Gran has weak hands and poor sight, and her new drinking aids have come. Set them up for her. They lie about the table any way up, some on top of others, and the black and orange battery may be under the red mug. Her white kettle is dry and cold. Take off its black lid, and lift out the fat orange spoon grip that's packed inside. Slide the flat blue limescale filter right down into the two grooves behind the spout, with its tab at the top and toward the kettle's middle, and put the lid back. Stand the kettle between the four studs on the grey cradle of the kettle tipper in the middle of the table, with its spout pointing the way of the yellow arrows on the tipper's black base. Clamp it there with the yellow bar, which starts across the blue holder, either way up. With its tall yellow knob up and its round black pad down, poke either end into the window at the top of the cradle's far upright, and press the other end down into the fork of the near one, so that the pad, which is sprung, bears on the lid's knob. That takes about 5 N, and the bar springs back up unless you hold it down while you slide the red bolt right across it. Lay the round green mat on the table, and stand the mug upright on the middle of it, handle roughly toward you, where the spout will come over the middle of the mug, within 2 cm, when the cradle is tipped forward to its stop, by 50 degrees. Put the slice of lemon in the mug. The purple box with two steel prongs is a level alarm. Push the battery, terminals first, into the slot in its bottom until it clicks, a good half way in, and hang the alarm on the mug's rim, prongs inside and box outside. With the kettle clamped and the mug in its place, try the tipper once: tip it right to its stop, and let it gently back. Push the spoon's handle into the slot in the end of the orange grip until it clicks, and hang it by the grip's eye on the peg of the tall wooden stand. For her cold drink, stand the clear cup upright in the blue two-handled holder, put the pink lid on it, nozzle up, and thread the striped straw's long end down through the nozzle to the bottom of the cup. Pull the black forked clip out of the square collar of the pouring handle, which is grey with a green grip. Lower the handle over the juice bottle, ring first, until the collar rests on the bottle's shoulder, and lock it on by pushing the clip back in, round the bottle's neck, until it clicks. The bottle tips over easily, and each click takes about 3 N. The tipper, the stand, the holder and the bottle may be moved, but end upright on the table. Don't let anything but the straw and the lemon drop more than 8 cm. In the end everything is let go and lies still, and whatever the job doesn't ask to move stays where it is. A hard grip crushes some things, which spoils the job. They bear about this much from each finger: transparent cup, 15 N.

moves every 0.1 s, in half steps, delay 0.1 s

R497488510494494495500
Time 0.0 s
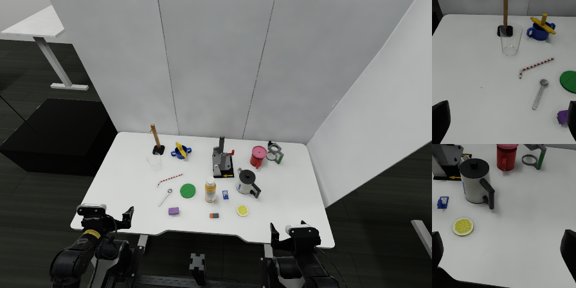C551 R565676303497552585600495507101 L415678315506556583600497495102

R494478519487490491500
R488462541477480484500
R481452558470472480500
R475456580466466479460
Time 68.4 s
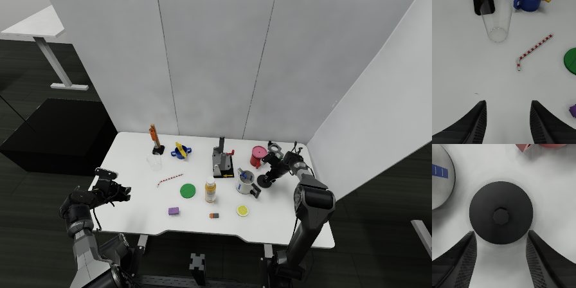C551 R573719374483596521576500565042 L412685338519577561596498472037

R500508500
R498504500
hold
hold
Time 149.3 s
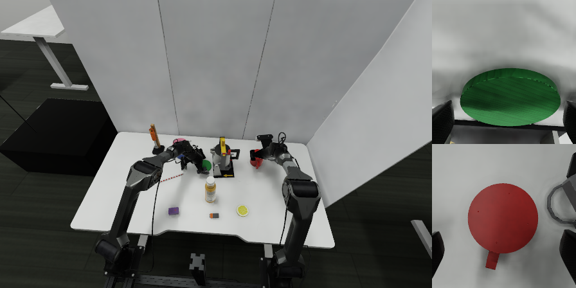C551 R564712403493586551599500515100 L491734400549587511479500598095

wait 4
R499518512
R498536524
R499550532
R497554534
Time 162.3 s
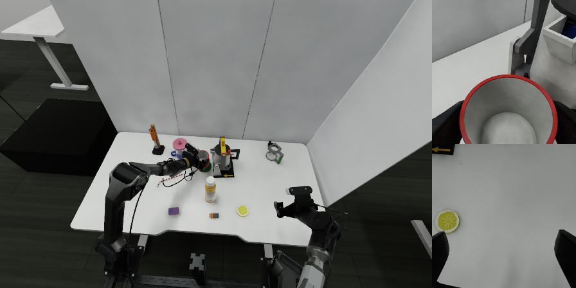C551 R573684326490577563599501514091 L487715399557551565575500434072

hold
hold
hold
hold
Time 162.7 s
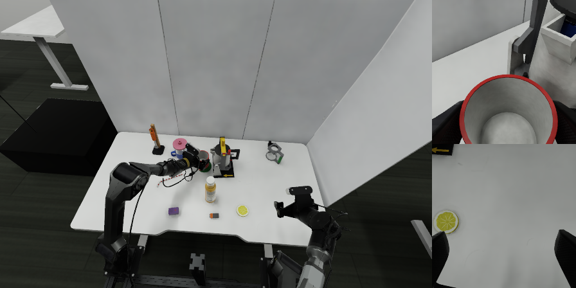C551 R573684326491577564599501514091 L487715399557551564575500434072

hold
L510514501
L520526502
L516532501
L508530499
L502516502
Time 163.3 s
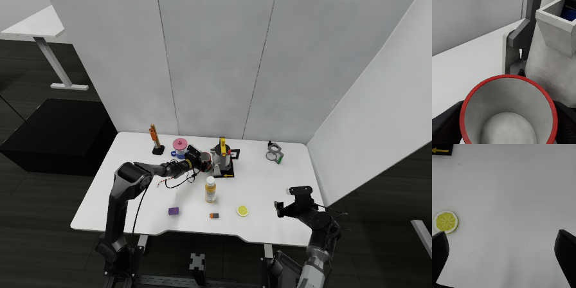C551 R573684326491577564599500514091 L490719399557551564575500434072

L500504502
hold
hold
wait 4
L498502500500500500521
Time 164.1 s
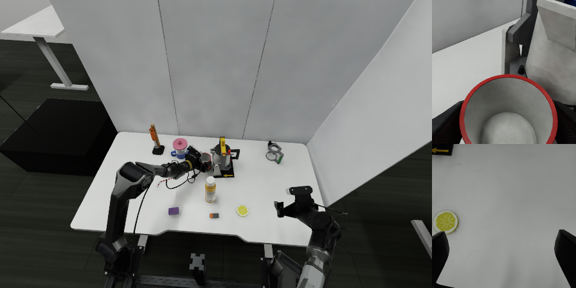C551 R573684326491577564599500514091 L490721400557550564575500434072

L498502500500500500521
L498502500498500500515
L496510496
L494510497
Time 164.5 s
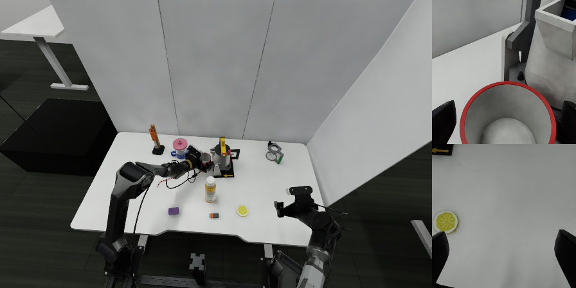C551 R573684326491577564599500514091 L491719400558548565575500433092

L494510497
L494510497
L496508496
L498506498
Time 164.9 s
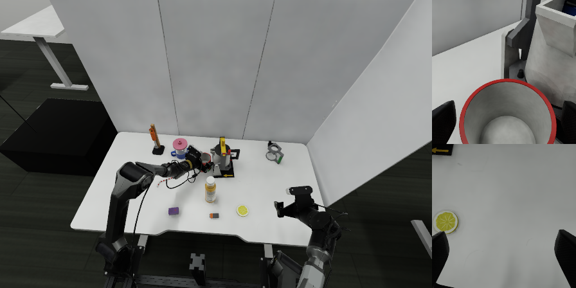C551 R573684326491577564599500514091 L491720400558550565575499433092

L498504498
hold
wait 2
L484490483
L469478467
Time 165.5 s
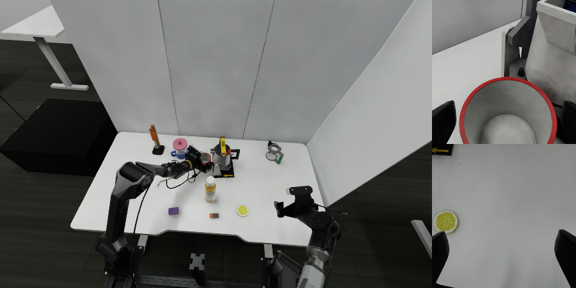C551 R573684326491577564599500514091 L490720399558550564575499433092

L466438457504500498500
L470400458507498493500
L504366480511496489488
L534354497513494487488
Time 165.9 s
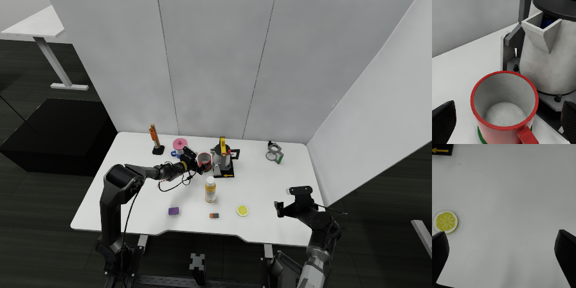C551 R573684326491577564599500514091 L485710393558549565575499434089

L566360492507496487494
L589364482503500486500
L606402453495510494500
L616436428490518503500
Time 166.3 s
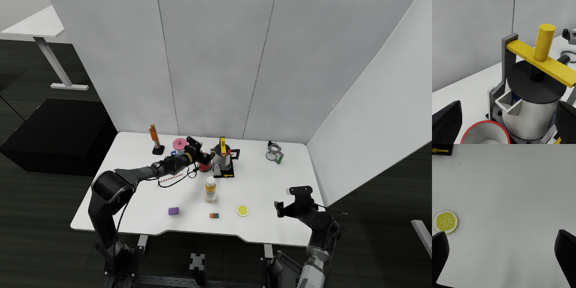C551 R573684326491577564599500514091 L496689391560543568576497435081

L616478404485524513500
L611500392484528519500
L602516383482528524500
L596526377484532525500
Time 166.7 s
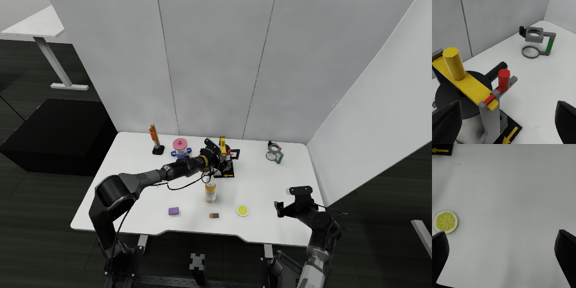C551 R573684326491577564599500514091 L514684376565552556567497425081

L585536368484532527500
L578540363484534529500
L564552362485534531500
L552562361485536533500
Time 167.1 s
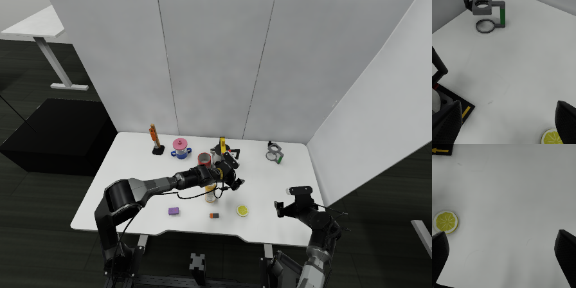C551 R573684326491577564599500514091 L528689354564567538552499415081

L528594381485532533500
L512620403485528535500
L495636438487520531500
L483646463488516529500
